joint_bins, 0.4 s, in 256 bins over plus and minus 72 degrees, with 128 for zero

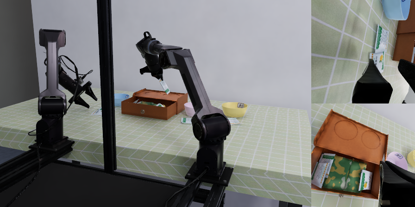R joints 47 134 -131 -33 67 37, 456 58 178, 67 -7 -74, 20 -94 27, 2. L joints 38 113 -63 -59 63 54, 363 384 51, 44 -55 -71, 20 -71 68, 50. Camera -841 -483 419, 89 39 -25, 40 -92 0

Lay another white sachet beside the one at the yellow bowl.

123 109 160 123 119 132 0 133 115 128 132 133 116 127
